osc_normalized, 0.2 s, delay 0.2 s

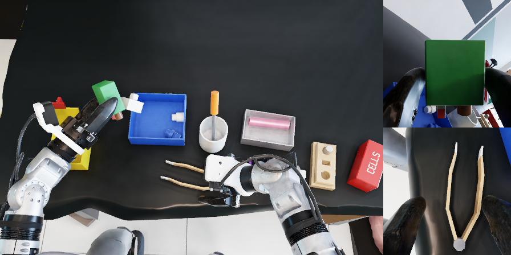R 258 -49 40, -8 71 -70, 100 10 -1, 54. L 338 167 153, 91 -40 7, -32 -61 73, 52. Camera 91 -61 740, 37 9 -92, 24 -97 0

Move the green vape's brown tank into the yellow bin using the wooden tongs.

[0.031, -0.023, 0.003, 0.020, 0.004, -0.005, -0.55, 0.000, 0.000, 0.000, 0.000, 0.000, 0.000, -0.16]
